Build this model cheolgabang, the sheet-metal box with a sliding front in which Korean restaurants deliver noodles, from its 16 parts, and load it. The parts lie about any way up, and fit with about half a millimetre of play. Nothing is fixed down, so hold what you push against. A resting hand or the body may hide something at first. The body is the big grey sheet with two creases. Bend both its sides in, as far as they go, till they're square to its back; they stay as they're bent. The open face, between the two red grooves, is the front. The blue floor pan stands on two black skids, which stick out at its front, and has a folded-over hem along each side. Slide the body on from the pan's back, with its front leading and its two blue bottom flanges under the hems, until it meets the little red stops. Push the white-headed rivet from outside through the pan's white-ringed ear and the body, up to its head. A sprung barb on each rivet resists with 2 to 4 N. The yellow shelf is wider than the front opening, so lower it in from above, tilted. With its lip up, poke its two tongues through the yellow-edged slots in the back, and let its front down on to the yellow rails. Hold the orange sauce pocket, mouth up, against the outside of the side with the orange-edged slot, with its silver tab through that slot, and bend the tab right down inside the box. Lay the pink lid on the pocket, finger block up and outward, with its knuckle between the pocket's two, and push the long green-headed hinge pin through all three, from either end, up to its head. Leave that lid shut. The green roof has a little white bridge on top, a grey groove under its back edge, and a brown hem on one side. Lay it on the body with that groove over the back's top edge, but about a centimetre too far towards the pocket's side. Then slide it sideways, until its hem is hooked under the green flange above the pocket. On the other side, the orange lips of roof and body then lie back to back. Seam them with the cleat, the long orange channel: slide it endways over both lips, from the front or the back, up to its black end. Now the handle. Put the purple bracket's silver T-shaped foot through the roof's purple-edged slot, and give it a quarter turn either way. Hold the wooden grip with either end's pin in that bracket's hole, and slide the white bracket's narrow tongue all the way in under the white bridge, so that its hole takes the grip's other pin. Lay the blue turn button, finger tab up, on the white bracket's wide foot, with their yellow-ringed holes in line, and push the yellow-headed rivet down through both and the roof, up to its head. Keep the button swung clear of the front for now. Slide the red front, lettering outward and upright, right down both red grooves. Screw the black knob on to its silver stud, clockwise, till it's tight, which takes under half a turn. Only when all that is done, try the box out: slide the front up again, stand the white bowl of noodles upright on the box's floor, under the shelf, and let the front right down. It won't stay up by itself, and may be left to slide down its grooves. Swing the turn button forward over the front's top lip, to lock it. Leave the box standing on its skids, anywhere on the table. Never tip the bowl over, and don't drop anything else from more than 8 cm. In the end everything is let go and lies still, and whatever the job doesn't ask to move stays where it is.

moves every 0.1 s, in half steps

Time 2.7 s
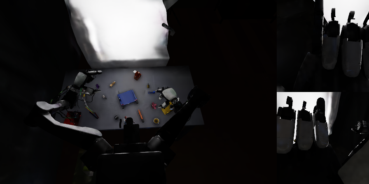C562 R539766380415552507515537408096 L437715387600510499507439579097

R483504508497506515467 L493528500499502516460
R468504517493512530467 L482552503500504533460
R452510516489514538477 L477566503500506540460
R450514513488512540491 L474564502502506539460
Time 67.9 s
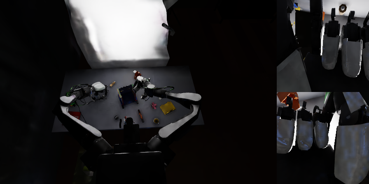C562 R491767402411546498489474404000 L427799402556571457560500580035

R538560481488504481500 L500508500
R538560481488504481500 L499512498
R538560481490504480500 L502514499
R538560481488504481500 L500500500500500500500
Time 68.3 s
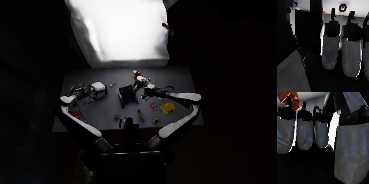C562 R491767402411546498489474404000 L427799402557570458560499580036

R538560481488504481500
R538560481488504481500
R538560481490504480500 L496502501
R538560481491504482500 L492500503
R538560481489504483500 L489496506501500504500
R538560481488504481500 L496500501500500503491
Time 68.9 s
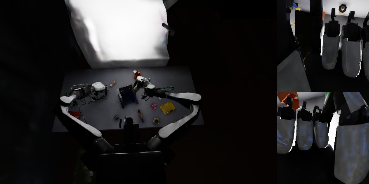C562 R491767402411546498489474404000 L427799402556571457561500579036

R538560481488504481500 L500506497498500501491
R538560481488504481500 L500508497500500500479
R538560481488504481500 L500506500500500500482
R538560481488504481500 L502506499500500500474
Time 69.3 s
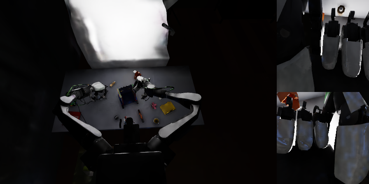C562 R491767402411546498489474404000 L426799402556571457561500580017

R538560481488504481500 L504504499500502500483
R538560481488504481500 L504502499499500498488
R538560481488504481500 L503502498499500498488
R538560481488504481500 L503502498500502500488
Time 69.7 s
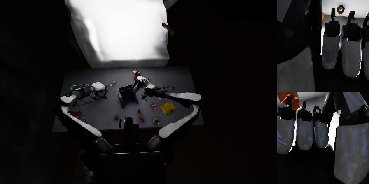C562 R491767402411546498488474404000 L426799402556571458560500580015

R538560481490504480500 L503502498
R538560481490504480500
R538560481488504481500
R538560481488504481500
R538560481490504480500
R538560481490502480500
R538560481488504481500
R538560481488504481500
R538560481488504481500 L500476500
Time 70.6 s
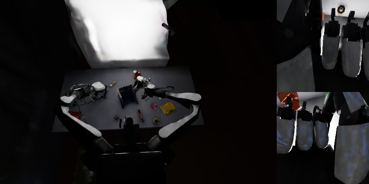C562 R491767402411546498489474404000 L427799402555572457561501579015

R538560481488504481500 L500450500
R538560481490504480500 L506432495500486500490
R538560481490504480500 L508420497504474499490
R538560481488504481500 L509436488502464499490
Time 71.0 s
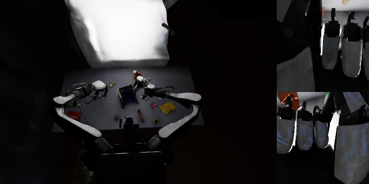C562 R491767402411546498489473404000 L430790400558572462554501584015

R538560481489504483500 L512450486500460497490
R538560481491504482500 L518462481498456497490
R538560481490504480500 L523466477496456495490
R530538487492502486500 L529466478496456491490
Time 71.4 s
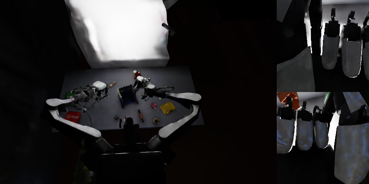C562 R491767402411546498489474404000 L434785398563574477534500594015

R524516495494502489500 L530466477496452491490
R523488497493504490500 L530468477496450491490
R524462505493506490500 L532468473496448491490
R516452511496506495500 L529474473494452492490
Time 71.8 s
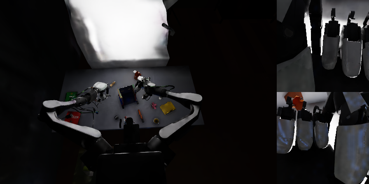C562 R494764401415553496486470406000 L438781396567574489518498598015

R501488512499506498500 L533474467494448492490
R496534501496506495500 L535476466492446493490
R502542496497504492500 L525482471492456493490
R499534498 L525484473492458493490
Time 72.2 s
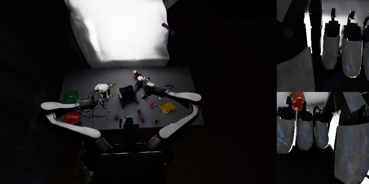C562 R493767401415553498483469407000 L443778392569573505494500600015

R501532504 L524480479497458492490
R507534500 L527478482499460496490
R514538492498500494500 L524482482499464498490
R519538488497500492500 L517486487500472497490
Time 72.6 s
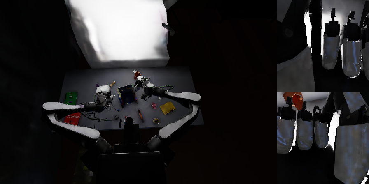C562 R492767403414550500484472405000 L447774389567572519472500596015

R522544486494500492500 L510494493500486497490
R525548483493500490500 L499498498499494498490
R527552482492500489500 L494498502
R530556480493500488500 L492498503
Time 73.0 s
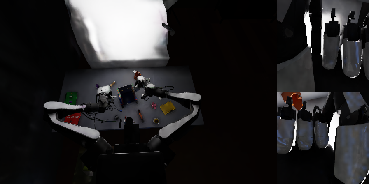C562 R492767403412548500486473405000 L450774387567571522468501595015

R531560479492502486500 L491498502
R536564478491502484500 L491498502
R535562476488502484500 L494498502
R535562476489502483500 L496498501
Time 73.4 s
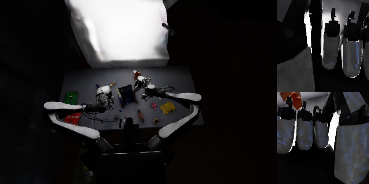C562 R492767403412547500486474404000 L449774387567571522467502594015

R533562477489502483500
R533562477489502483500
R533562477487502483500
R533562477487502483500
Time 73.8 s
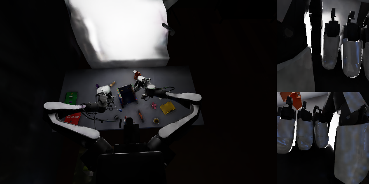C562 R492767403411546500486474404000 L449774388567571523467501594015

R533562477487502483500
R535562476488502481500
R535562476488502481500
R533562477488502481500 L502524506
R533562477488502481500 L506548511503500500490
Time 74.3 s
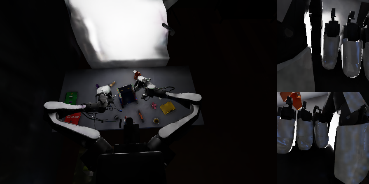C562 R492767403411546500486474404000 L449776388567570524466501594015

R535562476488502481500 L506540505
R535562476488502481500 L514538502
R533562477488502481500 L515536506
R533562477488502481500 L514540505
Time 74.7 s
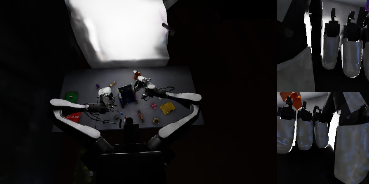C562 R492767403411546500486474404000 L450783390567570524466500594015

R535562476488502481500 L510526500
R535562476488502481500 L510520500
R533562477488502481500 L508520501
R533562477488502481500 L507520502
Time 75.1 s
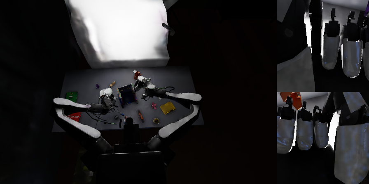C562 R492767403411546500486474404000 L451787390567571524466500594015

R535562476488502481500 L508518501
R535562476488502481500 L508518501
R533562477488502481500 L506518501
R533562477487502483500 L506518501502500499490
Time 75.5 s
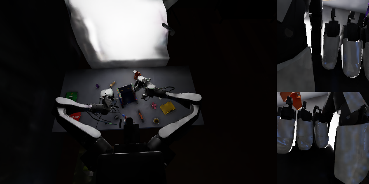C562 R492767403411546500486474404000 L452789390567571524466500594015

R535562476487502483500 L506512501
R535562476488502481500 L504506499
R535562476488502481500 L504502499
R533562477488502481500
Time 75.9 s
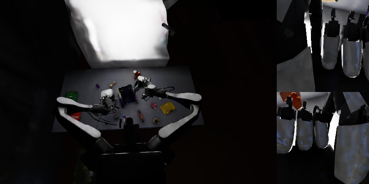C562 R492767403411546500487474404000 L452791391567570524466500594015

R533562477488502481500
R535562476488502481500
R535562476488502481500
R533562477488502481500
R533562477488502481500
R532558473488502481500
R530556470488502481500
R529554468488502481500
R527552467488502484500
R527552469488502484500
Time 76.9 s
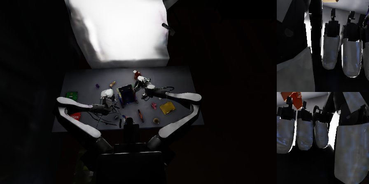C562 R492767403412547501485475404000 L453791391567570524466500594015

R527552469488502484500
R527552469488502484500
R525552471486502485500
R527552472487500487500
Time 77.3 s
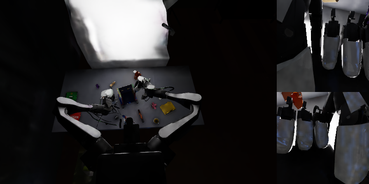C562 R492767402412548501485475404000 L453791391567570524466500594015

R527552472487500487500
R527552472487500487500
R527552472487500487500
R527552472487502487500 L506498501500502500490
R527552472486502485500 L511498502500504500490
R527552472486500485500 L511498502
R527552472487500487500 L512498503
R525552473487502487500 L511498504
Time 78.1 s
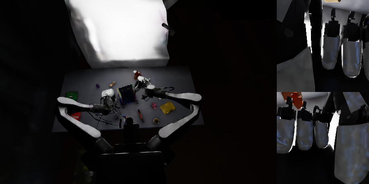C562 R492767402412548501485475404000 L454791391567570524467499595015

R527552472487502487500 L514500505
R527552472487502487500 L514500505
R527552472487502487500 L515500503
R525552473486500485500 L514500505
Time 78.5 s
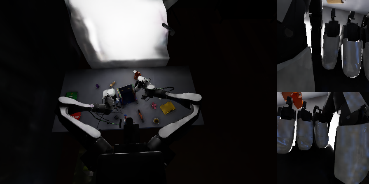C562 R492767402412548501485475404000 L456791391567570523468500595015

R527552472486500485500 L511498504
R525552473487502487500 L508498504
R525552473487502487500 L505498504
R525552473487502487500 L505498504
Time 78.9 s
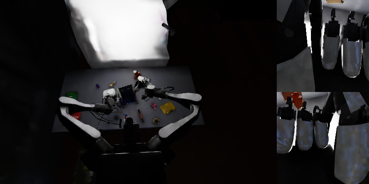C562 R492767402412548501485475404000 L456791392566571523467500594015

R525552473487502487500 L500500500
R525552473487500487500
R525552473487500487500
R525552473487500487500
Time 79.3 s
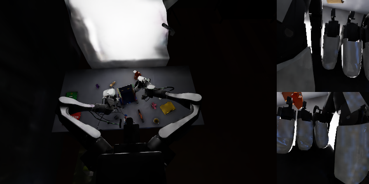C562 R492767402412548501485475404000 L456791392567571523467500595015

R525552473487500487500
R525550471487500487500 L501500502
R524548469487502487500 L502500503
R524548469487502487500
R524546469487500487500
R524546469487500487500
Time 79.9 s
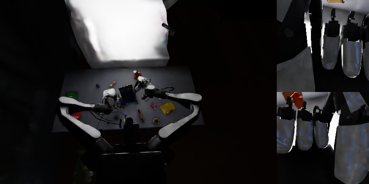C562 R493767402413549501484475404000 L456791392567570523468500595015

R523546470487500487500
R521546471487500487500
R521546471486500488500
R522546473487500490500
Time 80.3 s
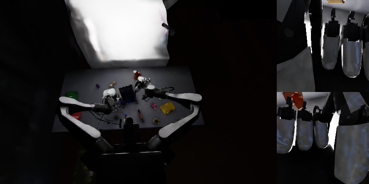C562 R493767402413549501485475404000 L457791392567570523468500595015

R521546471487502490500
R522546473487502490500
R522546473489500488500
R521546471489500488500
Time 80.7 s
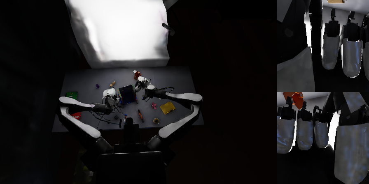C562 R493767402413549501484475405000 L457791392567570523468500595015

R524550472489500488500 L502500499
R527554472487500487500 L503500500
R531558474487502487500 L504500499
R535560476487502487500 L506500501
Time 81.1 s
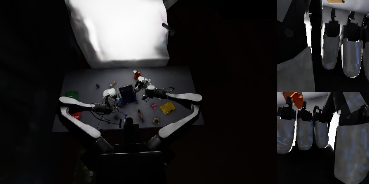C562 R493767402412548502485475404000 L457791392567571523467499595015

R535560476487502487500
R533560475486502485500 L506500501
R532560473486502485500
R532560473486502485500
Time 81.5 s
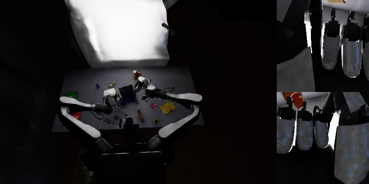C562 R493767402412547502485475404000 L457791392567571523467499595015

R532560473486500485500
R532560473487500483500
R532560473487502483500
R532560473487502483500
R532560473487502483500
R532560473487502483500
R533560475487502483500
R532560473487502483500 L507500500
